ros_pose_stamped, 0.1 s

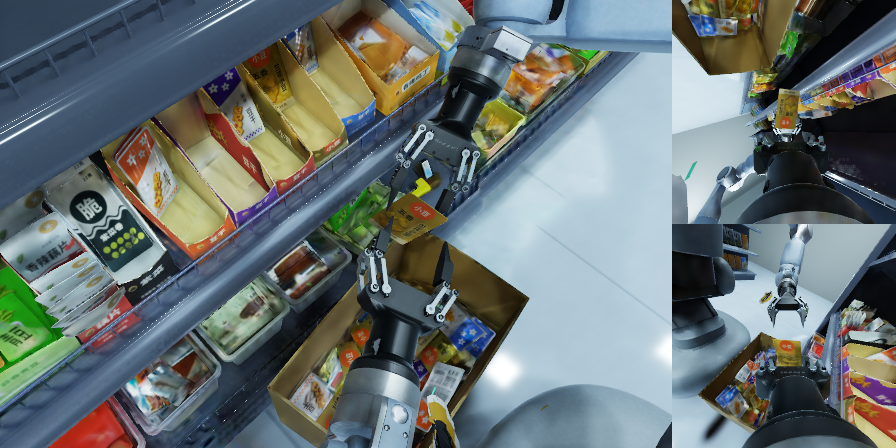R 439 -46 589, -22 79 -57, 83 46 32, 57. L 397 -4 636, 50 -86 -11, 83 45 33, 70. Camera 228 291 1179, 38 -37 -85, -69 -72 0
right_pose: {position: {x: 0.4393, y: -0.0461, z: 0.5885}, orientation: {x: -0.388, y: -0.796, z: -0.349, w: 0.306}}
right_gripper: {position: 0.0574}
left_pose: {position: {x: 0.3967, y: -0.0043, z: 0.6359}, orientation: {x: 0.472, y: 0.575, z: -0.230, w: 0.627}}
left_gripper: {position: 0.0702}

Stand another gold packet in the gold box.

right_pose: {position: {x: 0.4394, y: -0.0460, z: 0.5887}, orientation: {x: -0.388, y: -0.795, z: -0.351, w: 0.306}}
right_gripper: {position: 0.0521}
left_pose: {position: {x: 0.3966, y: -0.0045, z: 0.6358}, orientation: {x: 0.472, y: 0.575, z: -0.230, w: 0.628}}
left_gripper: {position: 0.0771}
